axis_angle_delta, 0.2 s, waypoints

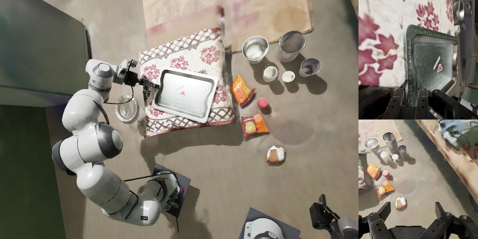R 349 -333 334, 46 -1 -89, 2 -100 2, 88. L 510 478 24, 2 -75 -66, 1 -66 75, 23. Camera 491 -58 961, -11 35 -93, 29 -88 -36

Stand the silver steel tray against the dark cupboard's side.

left position: -0.4 -0.7 -0.1; rotation: 0.24 0.81 0.54 0.8; gripper: 2.4
